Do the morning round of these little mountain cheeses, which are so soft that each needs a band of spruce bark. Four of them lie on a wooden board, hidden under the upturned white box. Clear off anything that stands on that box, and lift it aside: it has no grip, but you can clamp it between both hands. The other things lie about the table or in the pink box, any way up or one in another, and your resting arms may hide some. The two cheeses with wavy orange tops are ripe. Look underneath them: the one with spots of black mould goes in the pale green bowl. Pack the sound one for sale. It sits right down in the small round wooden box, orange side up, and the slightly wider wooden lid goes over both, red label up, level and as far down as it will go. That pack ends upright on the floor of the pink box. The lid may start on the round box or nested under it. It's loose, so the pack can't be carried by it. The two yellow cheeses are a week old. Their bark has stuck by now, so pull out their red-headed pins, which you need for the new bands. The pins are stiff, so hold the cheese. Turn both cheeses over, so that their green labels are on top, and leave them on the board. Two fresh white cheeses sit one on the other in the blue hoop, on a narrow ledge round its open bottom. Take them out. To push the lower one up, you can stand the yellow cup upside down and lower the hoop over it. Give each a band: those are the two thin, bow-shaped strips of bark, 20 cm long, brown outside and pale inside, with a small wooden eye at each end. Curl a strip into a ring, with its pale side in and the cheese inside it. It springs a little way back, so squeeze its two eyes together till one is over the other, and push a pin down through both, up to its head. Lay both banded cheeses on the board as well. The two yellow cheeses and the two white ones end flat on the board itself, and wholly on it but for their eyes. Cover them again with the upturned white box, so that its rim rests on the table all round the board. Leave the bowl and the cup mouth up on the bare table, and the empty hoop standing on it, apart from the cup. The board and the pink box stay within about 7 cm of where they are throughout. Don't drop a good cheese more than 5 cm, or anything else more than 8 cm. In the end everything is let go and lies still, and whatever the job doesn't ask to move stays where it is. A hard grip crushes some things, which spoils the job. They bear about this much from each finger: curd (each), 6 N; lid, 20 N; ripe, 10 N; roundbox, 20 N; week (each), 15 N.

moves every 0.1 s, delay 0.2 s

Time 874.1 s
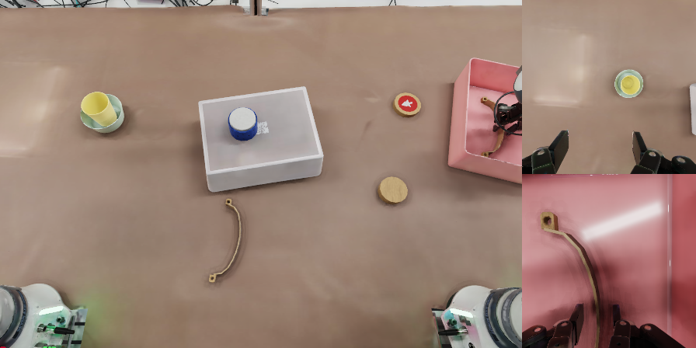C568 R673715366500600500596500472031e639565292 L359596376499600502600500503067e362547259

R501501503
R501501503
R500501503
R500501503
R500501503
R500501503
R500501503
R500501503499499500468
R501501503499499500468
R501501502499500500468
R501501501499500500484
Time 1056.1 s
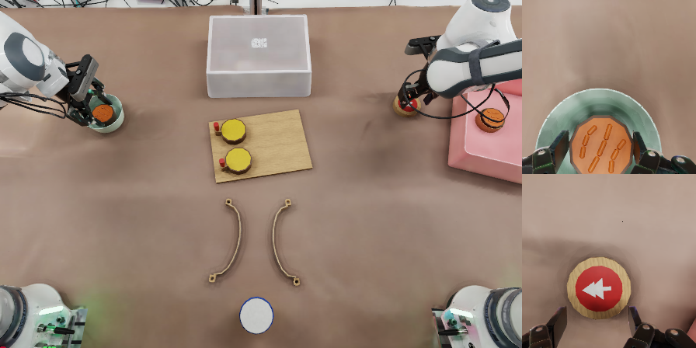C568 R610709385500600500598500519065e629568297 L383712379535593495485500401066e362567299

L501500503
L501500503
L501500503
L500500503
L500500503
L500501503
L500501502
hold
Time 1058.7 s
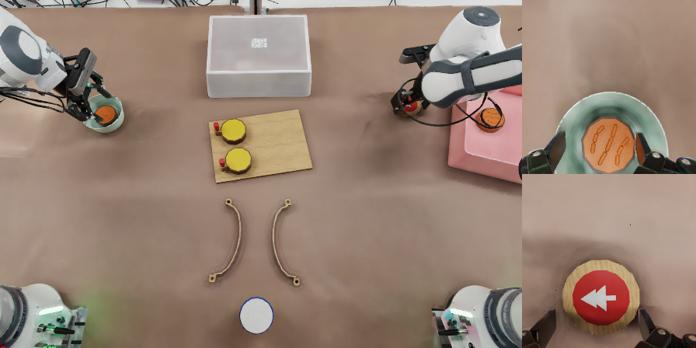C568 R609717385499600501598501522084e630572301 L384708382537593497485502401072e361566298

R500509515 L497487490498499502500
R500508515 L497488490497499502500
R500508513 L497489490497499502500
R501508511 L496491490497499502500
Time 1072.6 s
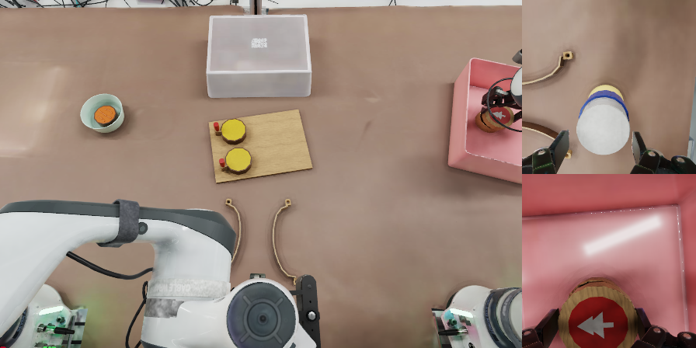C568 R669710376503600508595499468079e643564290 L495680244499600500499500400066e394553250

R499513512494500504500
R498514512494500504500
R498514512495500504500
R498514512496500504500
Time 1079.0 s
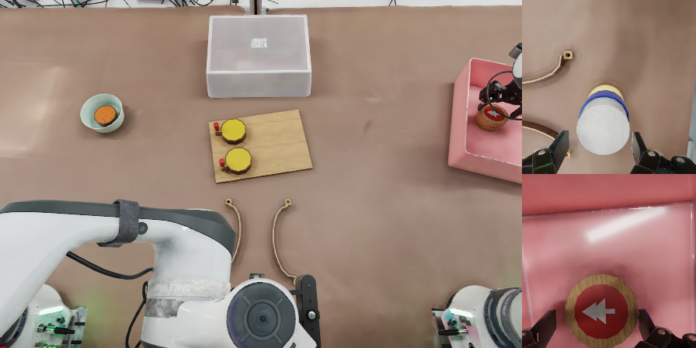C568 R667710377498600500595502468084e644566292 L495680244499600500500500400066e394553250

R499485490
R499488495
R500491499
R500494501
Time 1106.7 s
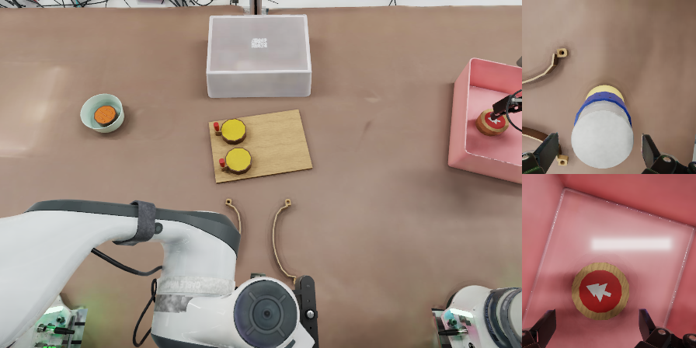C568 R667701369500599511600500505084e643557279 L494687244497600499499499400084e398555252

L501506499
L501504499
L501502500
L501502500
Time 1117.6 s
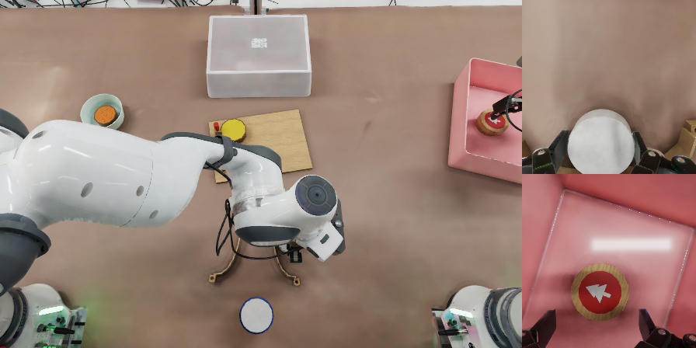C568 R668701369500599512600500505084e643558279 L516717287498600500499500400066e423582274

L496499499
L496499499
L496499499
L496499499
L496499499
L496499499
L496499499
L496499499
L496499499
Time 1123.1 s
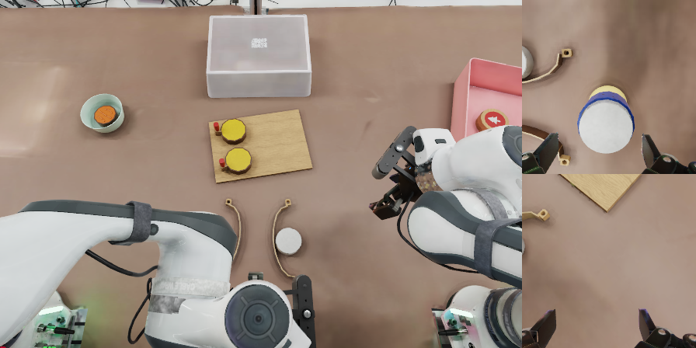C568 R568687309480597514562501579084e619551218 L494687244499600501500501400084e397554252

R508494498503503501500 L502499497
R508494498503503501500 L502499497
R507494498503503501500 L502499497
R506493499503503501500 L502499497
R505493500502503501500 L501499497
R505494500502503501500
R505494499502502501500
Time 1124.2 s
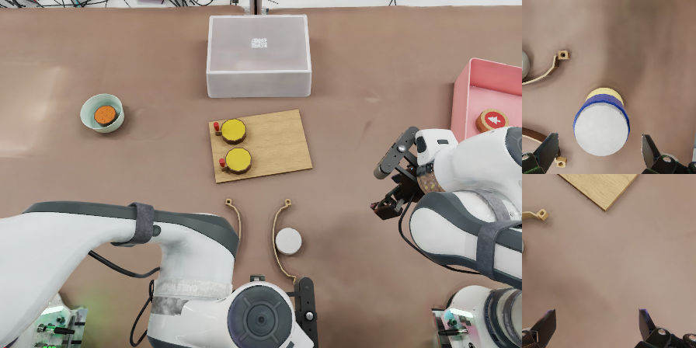C568 R568686309480597514563501578084e620551217 L495686243500600500500500400084e397554252

R505495498
R504496498
R502498498
hold
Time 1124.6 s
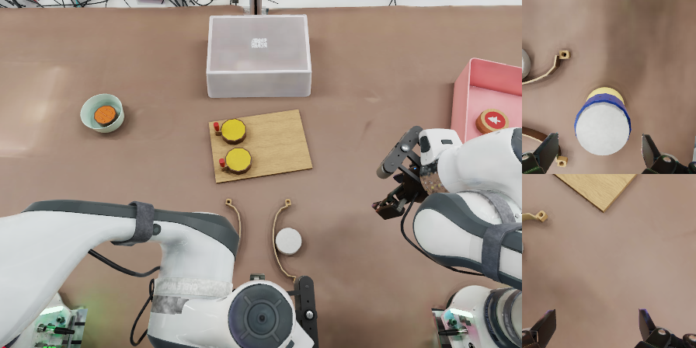C568 R569685309480597516563501577084e621552215 L495686243499600500501500400084e397554252

hold
hold
L500505500
L500510500
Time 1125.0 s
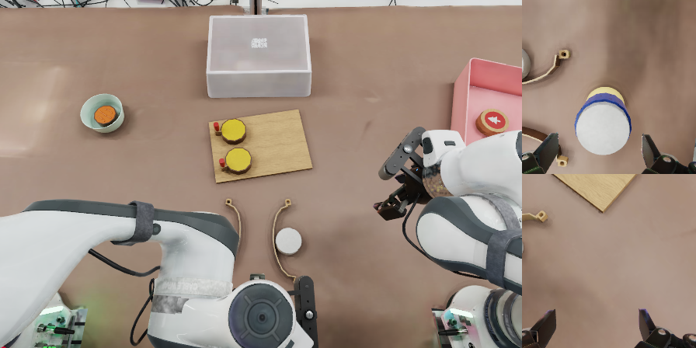C568 R570685308480597517564500577084e622552213 L495686244499600500500500400084e398554252

L501514500
L501517500
L503516501
L504515502
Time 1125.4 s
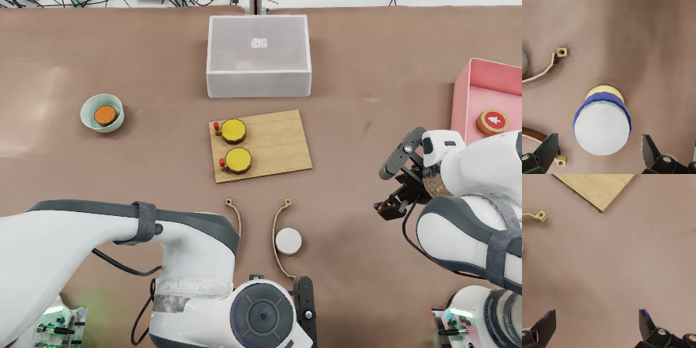C568 R570685308480597517564500577084e622552213 L494688243498600499500499400084e398555253

L504511504
L504511505502500498500
L504511506503500498500
L504510506503500498500
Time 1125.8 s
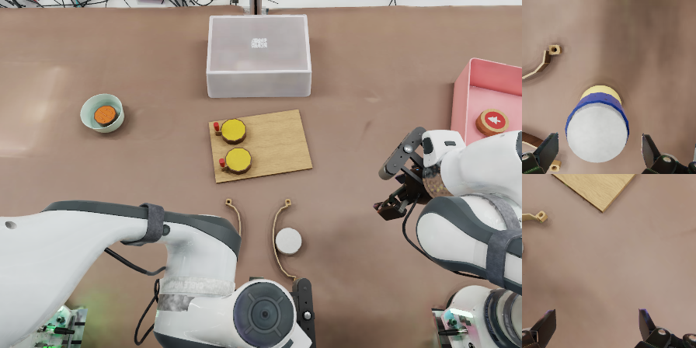C568 R570685308480597516564500577084e622552213 L494691242497600497500497400084e401556254

L504508506503500498500
L504506506503500498500
L504505507503500498500
L505504507504500498500
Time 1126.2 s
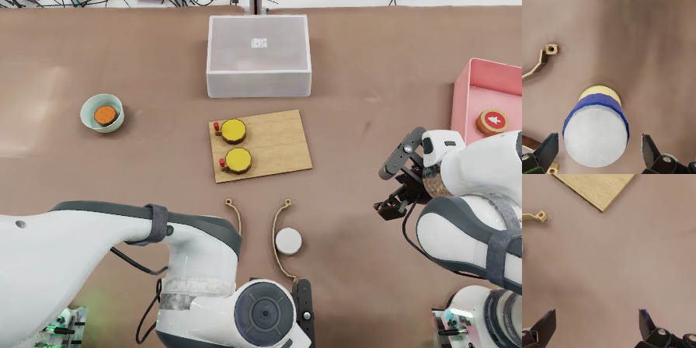C568 R570685308480597516564500577084e622552213 L494693242497600497500497400084e402557255

L505504507504500498500
L505504507503500498500
L504504506503499498500
L504504506503499498500
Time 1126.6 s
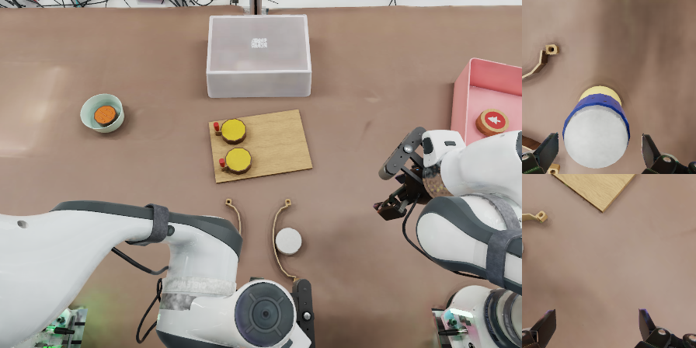C568 R570685308480597516564500577084e622552213 L494693242497600497499497400084e402557255

L504503506503499498500
L504503506503499498500
L504503506503499498500
L504503506503499498500
L504503506503499498500
L503504505503499498500
L502503502
L500503500
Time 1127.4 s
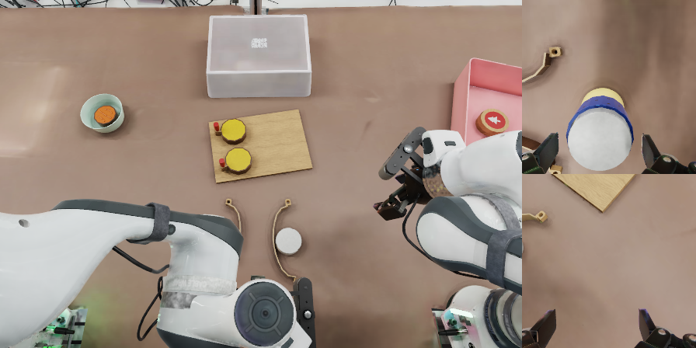C568 R570685308480597516564500577084e622552213 L495694244498600499499499400084e402557255

L499501499
hold
hold
hold
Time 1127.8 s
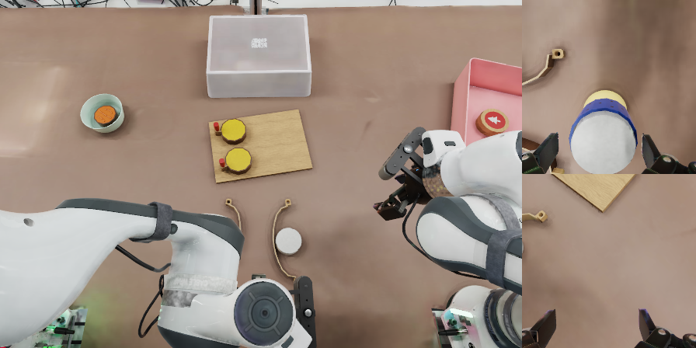C568 R570685308480597516564500577084e622552213 L495694244499600499500499400084e402557255

hold
hold
hold
hold
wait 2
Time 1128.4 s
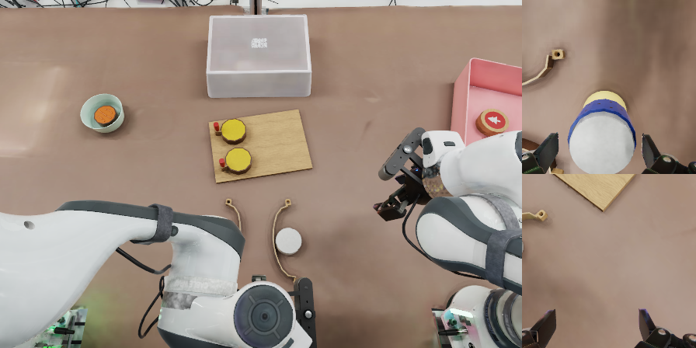C568 R570685308480597516564501577084e622552214 L495694243499600500500500400084e402557255

hold
hold
L498500500500500500482
L498500500500500500482
L499499500500500500482
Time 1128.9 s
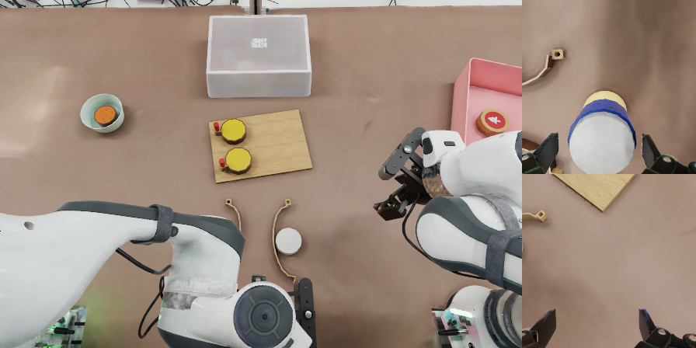C568 R570685308480597516564500577084e622552214 L495694243499600500500500400084e402557255

hold
L498500501
hold
hold
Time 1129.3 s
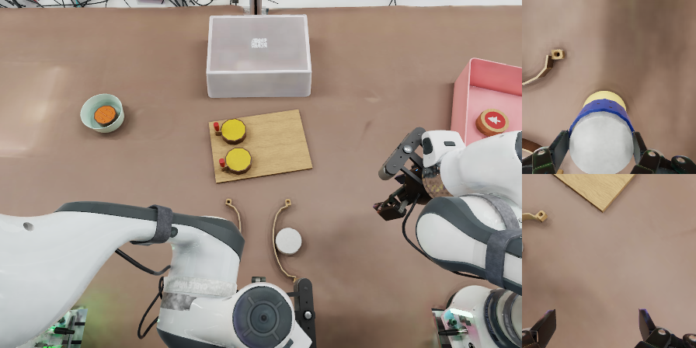C568 R570685308480597516564500577084e622552214 L495694243499600500500500400066e402557254

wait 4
L498496501
L498492501
L498486501
L498479501
L498478500
L498479499
L498484497
L498489496
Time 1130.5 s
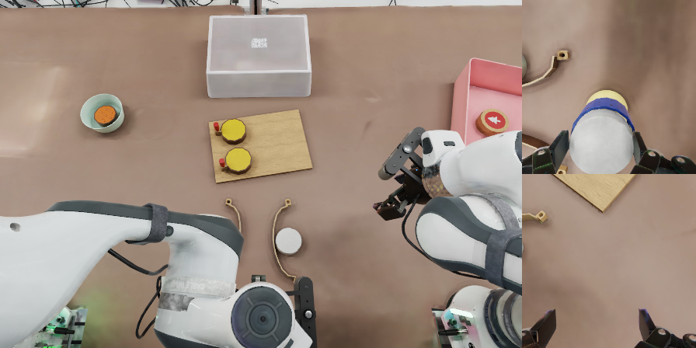C568 R570685308480597516564500577084e622552214 L495691245500600502500502400066e400556254

L498493494
L498495494497501501500
L498495494497501501500
L498495494497501501500
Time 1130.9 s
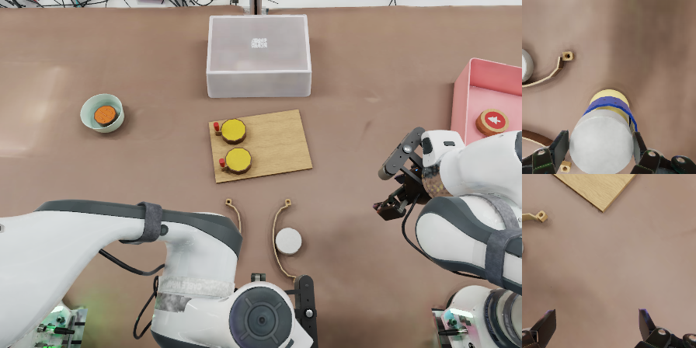C568 R570685308480597516564500577084e622552214 L495689245500600502500502400066e399555253

L498495494497501501500
L498495494497501501500
L499495495
L500495498
L500497499
L501498500
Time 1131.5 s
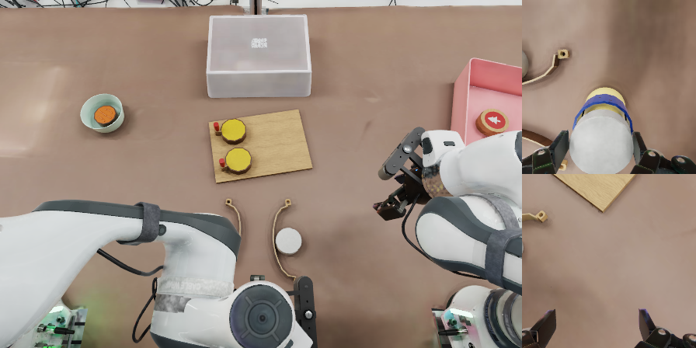C568 R570685308480597516564500577084e622552214 L495689244499600500500500400066e399555253

hold
hold
L501493499
L501487499
L506483514500503500500
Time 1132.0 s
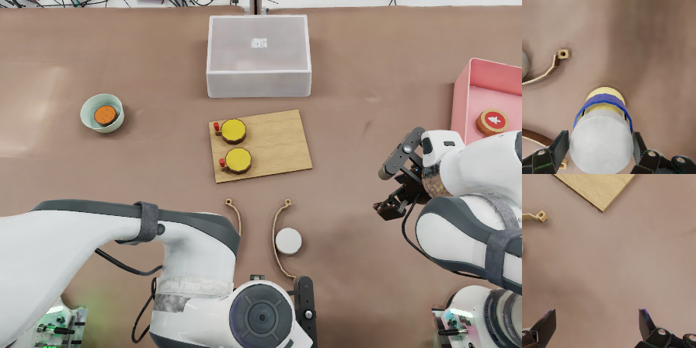C568 R570685308480597516564500577084e622552214 L495688244499600500500500400066e398555253

L512480529500504500500
L515485550500505500500
L517491564499505500500
L510497572499506500500
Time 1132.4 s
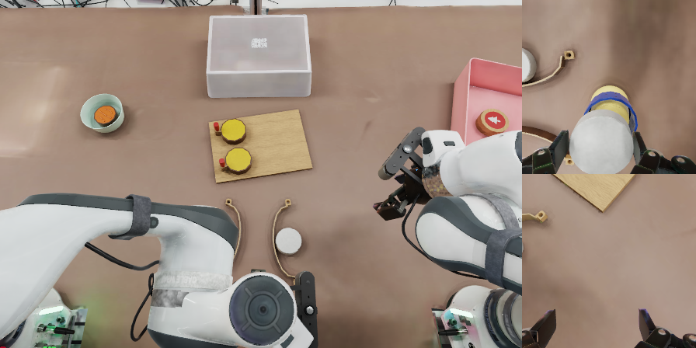C568 R570685308480597516564500577084e622552214 L495683249499600500496500400066e396554254

L503502574499506500500
L489505567499507501500
L476506560499507501500
L461507547499507501500
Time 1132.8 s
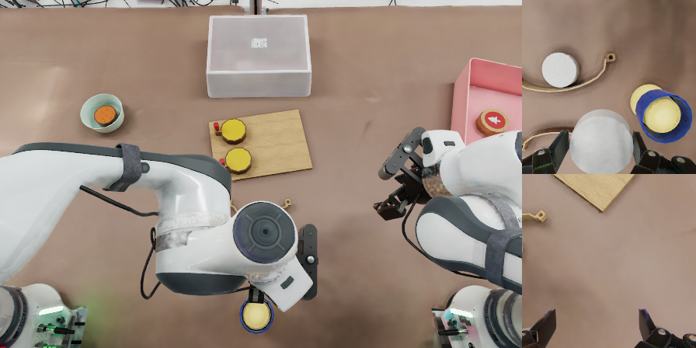C568 R570685308480597516564500577084e622552214 L495681272499600501490501401066e394554258

L446507536499507500500
L442519526500507499500
L444531520501507498500
L458544513502507498500
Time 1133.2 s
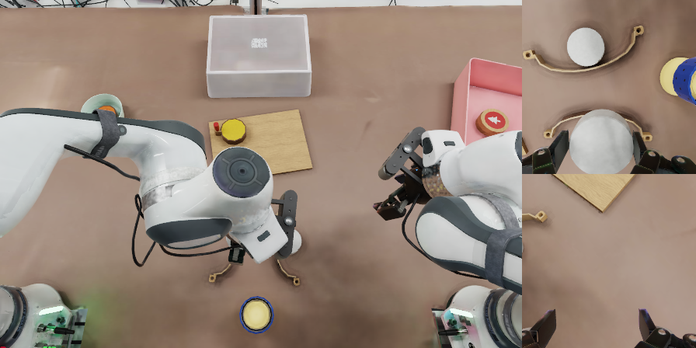C568 R570685308480597516564500577084e622552214 L485684284497600498483498401066e392553260

L473554507501507499500
L488553504501506499500
L499550503501506499500
L506541503501504499500
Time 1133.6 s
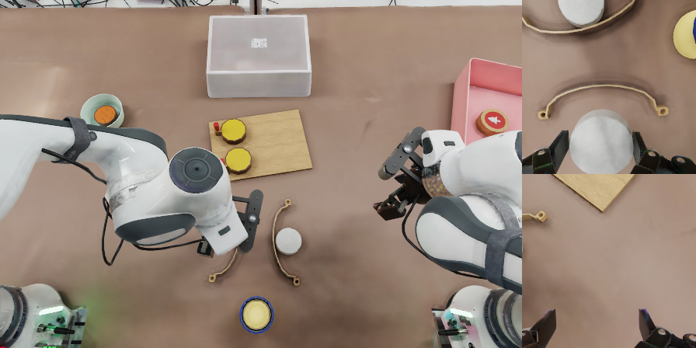C568 R570685308480597516564500577084e622552214 L471695288498600499478498403066e389552261

L508532503
L508521504
L509512504
L510507504
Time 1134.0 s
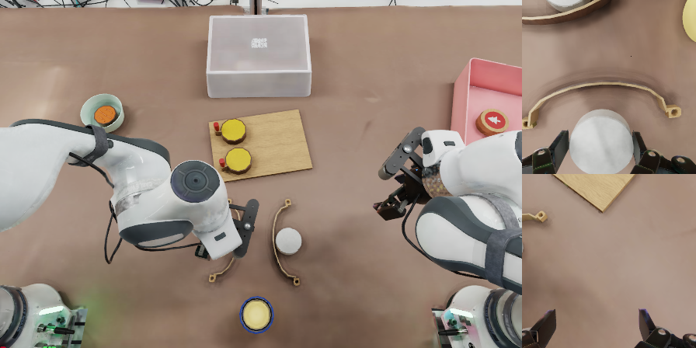C568 R570685308480597516564500577084e622552214 L469705288498600498473497404066e393555266

L510505504
L510505504
L509506503
L508506502
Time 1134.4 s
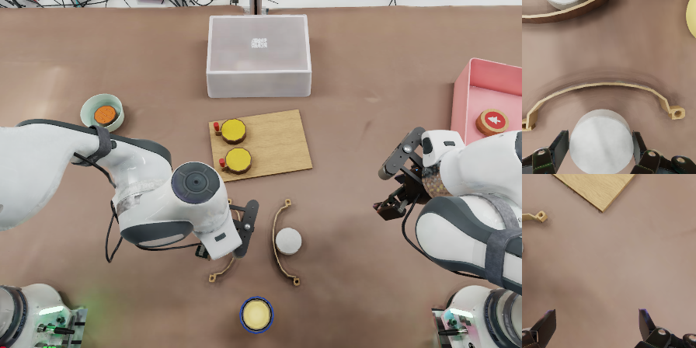C568 R570685308480597516564500577084e622552214 L469706288498600498473498404066e394556267

L507506502
L507507502
L507507502
L507507502
L507506502
L507506502
L507506501
L506505501
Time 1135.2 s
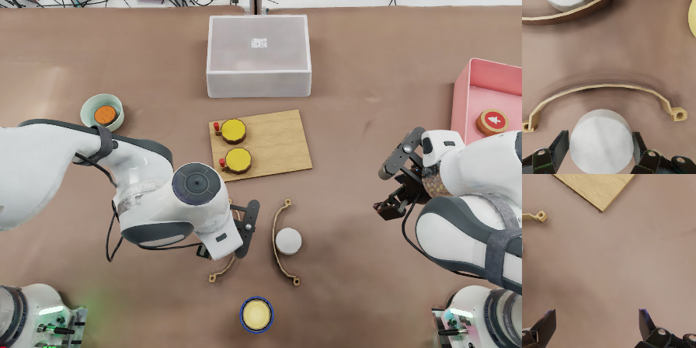C568 R570685308480597516564500577084e622552214 L470706289498600499473499404066e394556267

L505504502
L505504502
L504504502
L504504501
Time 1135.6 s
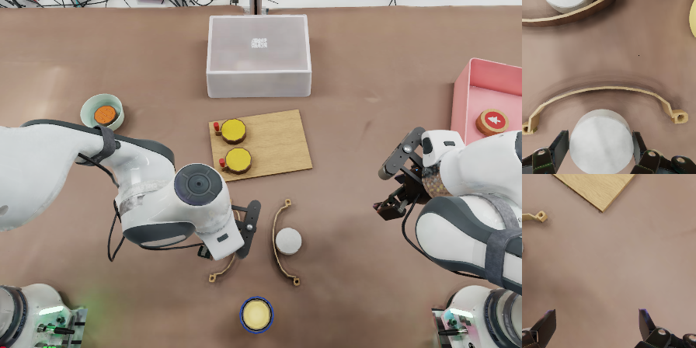C568 R570685308480597516564500577084e622552214 L470706289498600499473499404066e395556267

L504504501
L504504501
L504504501
L504504501
L504504501
L503503500
L502501500
hold
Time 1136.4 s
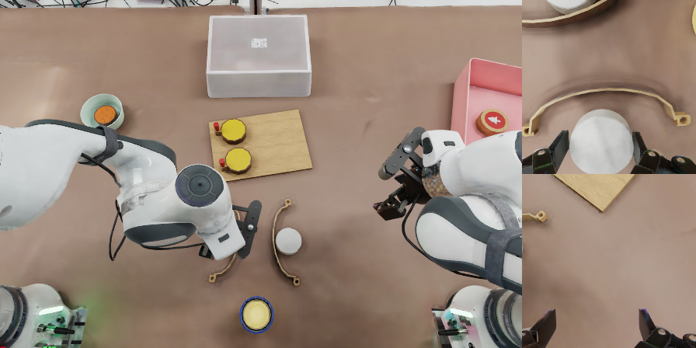C568 R570685308480597516564500577084e621552214 L471707289499600500473499404066e395557267

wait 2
L502503501
L503506500
L504511500500501500500
L505514499
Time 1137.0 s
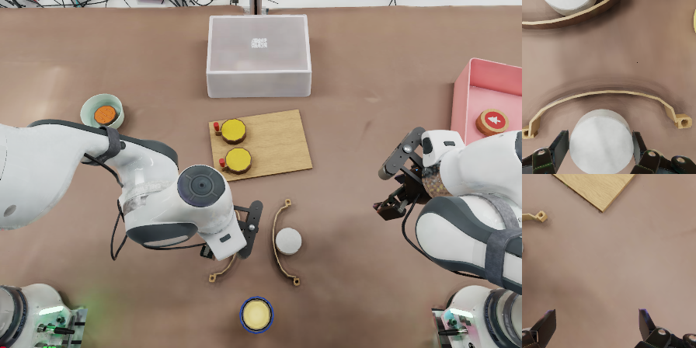C568 R570685308480597516564500577084e621552214 L471708289499600500474499404066e397558268

L505513499
L505512499
L505511500
L504510500
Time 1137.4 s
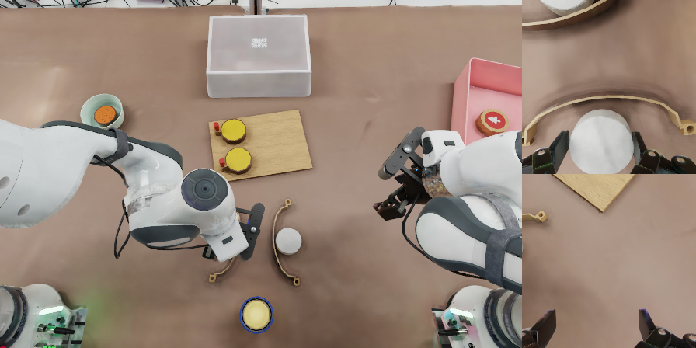C568 R570685308480597516564500577084e621552214 L472711289499600500473499404066e398559269

L504508500
L503507500
L503506500
L502504500
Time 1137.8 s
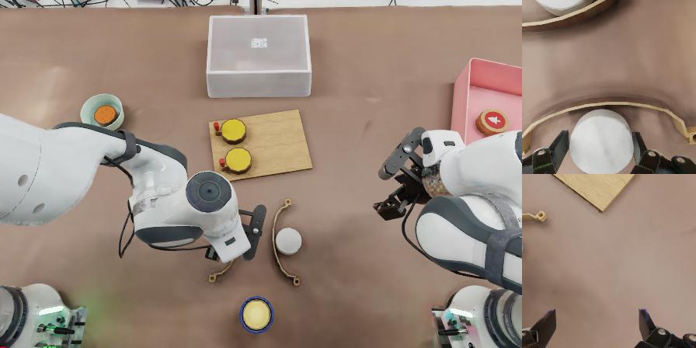C568 R570685308480597516564500577084e621552214 L473714288498600500473499404066e401561271

L502503500
hold
hold
hold
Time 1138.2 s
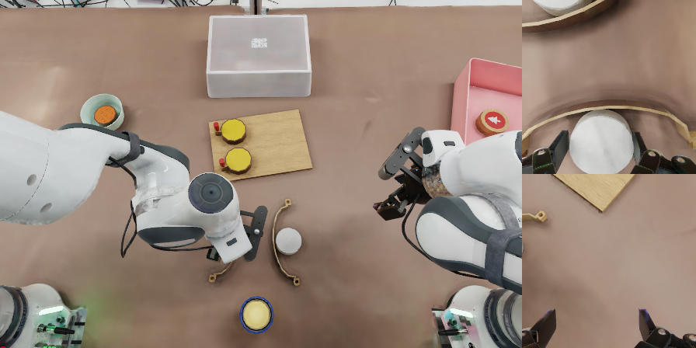C568 R570685308480597516564500577084e621552214 L474715288498600499473499404066e402562272

hold
R494499500500496499500e499498504
R477497500499485498500e496494518
R455495500498470496500e492489537
R435493502497456494500e487485559
R423495506496447494500e482484579
R421498512495443494500e478487591
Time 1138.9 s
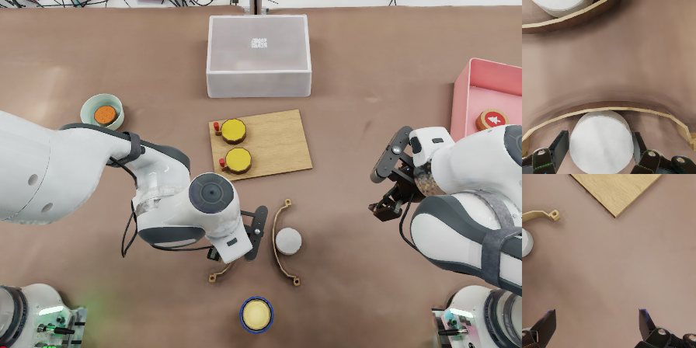C568 R561683308481597512545497589084e620551220 L474715288499600500473499404066e402562272

R429504518495446494500e476492594
R443509522496454495500e476498586
R460511519497466496500e481502566
R477510511498480498500e488503542
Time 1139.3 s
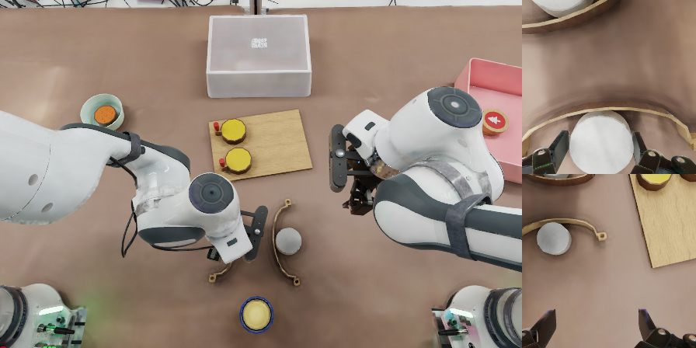C568 R543680312484599502497498600084e616548235 L474715288499600500473499404066e402562272

R489506503499489498500
R498502500500494498500
R501499498501496498500
R502498497502497498500
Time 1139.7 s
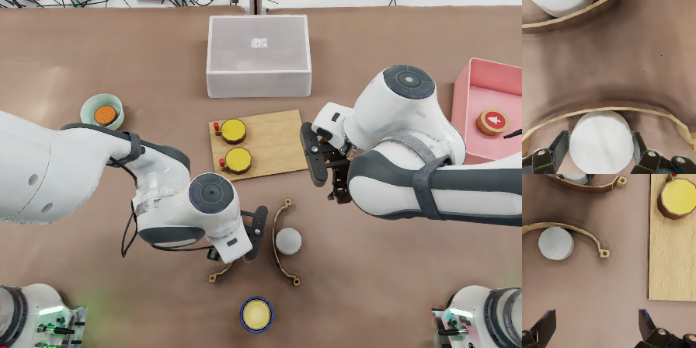C568 R534683316485599495476501597084e612548251 L474715288499600500473499404066e402562272

R502498497502497499500
R502498497502497499500
R502498498502498499500
R502498498
R502498498
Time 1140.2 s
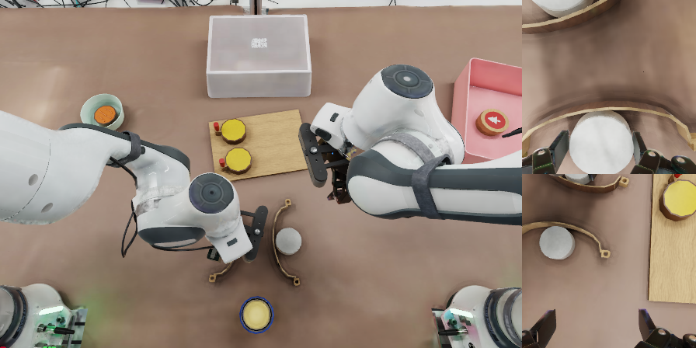C568 R534683316485599495475501597084e611549251 L474715288499600500473499404066e402562272

R502498498
R502498498
R503498498
R503498498
R503498499
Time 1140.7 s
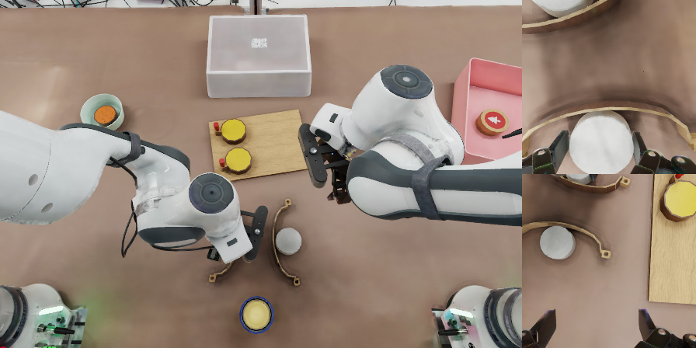C568 R534683316485599495474501597084e611549251 L474715288499600500473499404066e402562272

R504499500
R504499500
R504499500
R499499500500498500500 L500500500500500500508
R493500500498496500500 L500500500500500500508
R479502500494491503500 L500500500500500500508
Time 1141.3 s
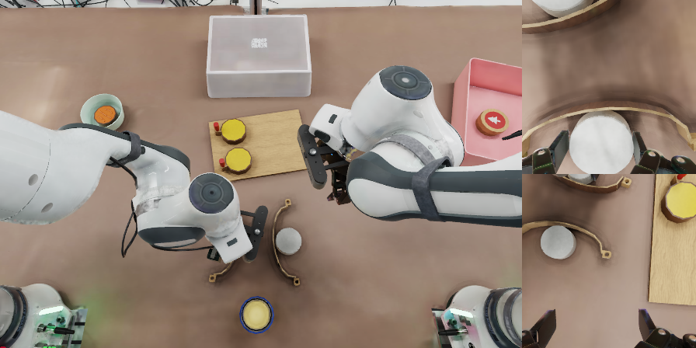C568 R534683315486599495474501596084e611549251 L474715288499600500473499404066e402562272

R465504501491486505500
R443508502485479508500 L499494500
R426513502479475511500 L499489500
R415517500475471512500 L501475496500501500500
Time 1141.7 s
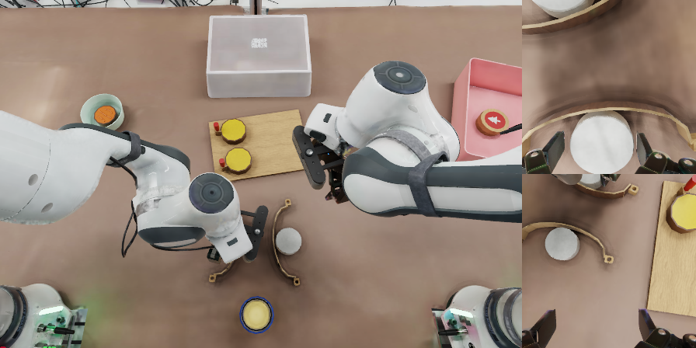C568 R530682315485599492464502593084e610549254 L474715288499600500473499404074e402562272

R409520500472470514500 L501462491500503500500
R411522493471469515500 L507449472500508501510
R414522485471469515500 L511441455499512501510
R421522469472468515500 L515440439499516501510
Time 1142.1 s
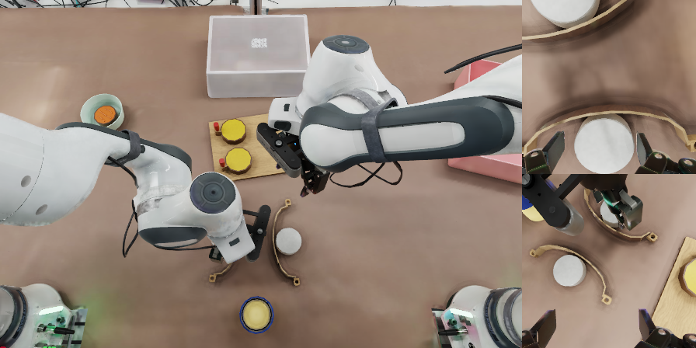C568 R512684315484594469437514576084e602557273 L476712288500600501472500404074e400560270

R427521456473468515500 L517443431499518501500
R440520444474468515500 L517449428499519501500
R452519437475468515500 L518455429499519501500
R469519432475468515500 L516465436498518502500
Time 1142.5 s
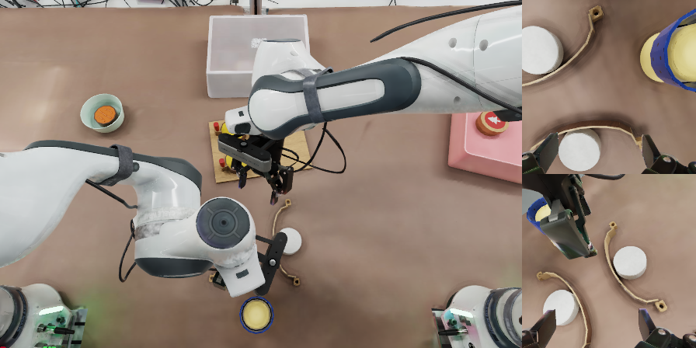C568 R491691303490578438412522542084e590577294 L484694268500600502457502410084e395554260

R481518430475468514500 L515473443498517502500
R495517434475470514500 L509491459497513502500
R504515438476471514500 L505506472497510502500
R507514447479476512500 L499514486497507503500
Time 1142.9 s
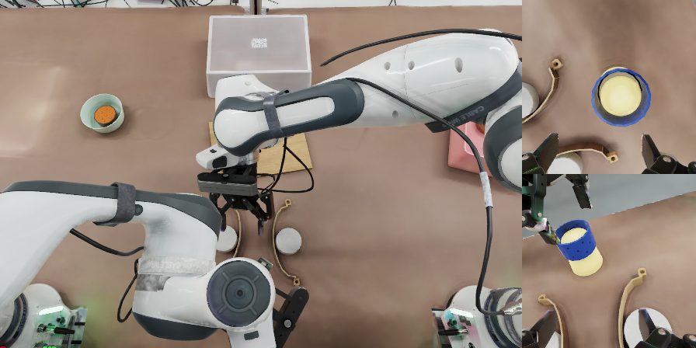C568 R486697280507561421401516504084e581592300 L491686250501600503443503418084e394553254

R508512454481480511500 L498517494498505503500
R504510463485486509500 L500513498498504502500
R502508469488490507500 L502508499498503501500
R498505477492495505500 L502503500
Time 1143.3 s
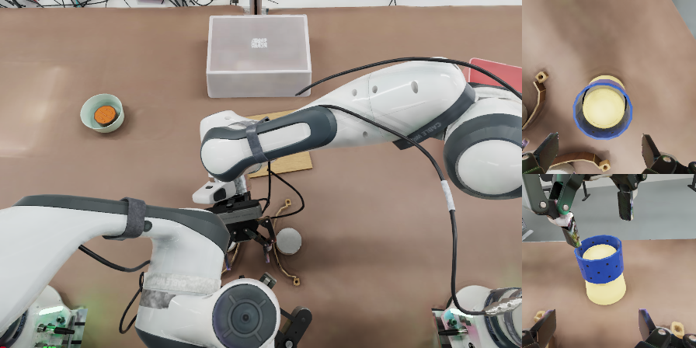C568 R491702266521550416402508480084e576602301 L490688247500600502440501420084e395554254

R497502484494498504500
R495499491496500504500
R495497495496501503500
R495497496496501503500
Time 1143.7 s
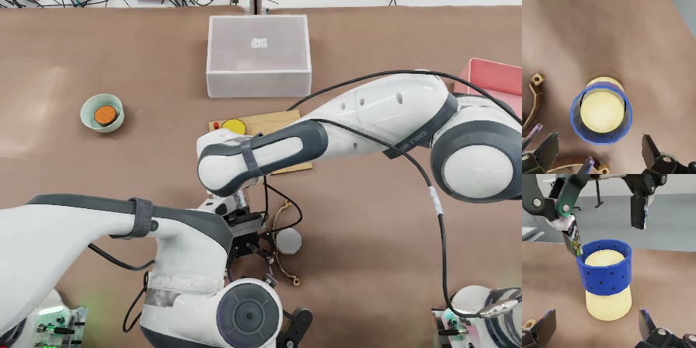C568 R492705259525545415404504473084e573606301 L491690246499600501440500420084e397554255

R495497496497501503500
R495497496497501503500
R495497496497501503500
R494497496496501503500
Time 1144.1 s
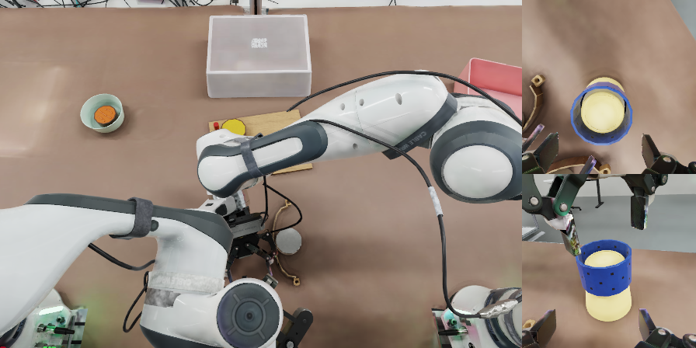C568 R492705259526546415404504473084e573606301 L491690246499600501439500421084e397554255

R494497496496501503500
R495497497497501503500
R495498498497502502500 L500500498
R496498499497502502500 L500500497
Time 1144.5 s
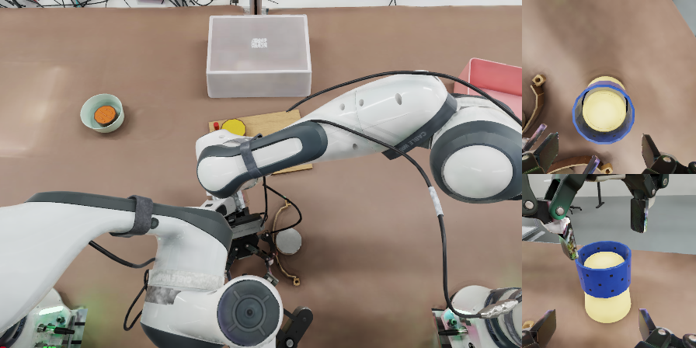C568 R492704259526545415404503473084e573606301 L491690247499600501438500422084e397554255

R496498499497502502500 L499500497
R496498499497502502500 L499499498
R496498499497502502500 L499499498
R496498499497502502500 L499499498
R496499499497502502500 L499499498
R497500499 L499499498
R498501499 L499499498
R498501499 L499499498
